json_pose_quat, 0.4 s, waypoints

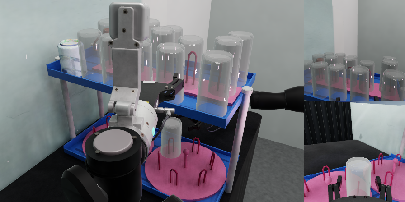R 453 -104 134, 43 90 0, 90 -43 0, 71. L 397 181 421, 34 -94 0, -94 -34 0, 71. Camera 165 589 631, 44 -75 -49, -86 -50 0
{"right": {"position": [0.453, -0.104, 0.134], "rotation": [0.376, -0.599, -0.377, -0.598], "gripper": 0.071}, "left": {"position": [0.397, 0.181, 0.421], "rotation": [0.406, 0.580, -0.407, 0.577], "gripper": 0.071}}

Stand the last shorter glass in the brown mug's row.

{"right": {"position": [0.473, -0.067, 0.135], "rotation": [0.375, -0.601, -0.374, -0.599], "gripper": 0.072}, "left": {"position": [0.397, 0.180, 0.421]}}
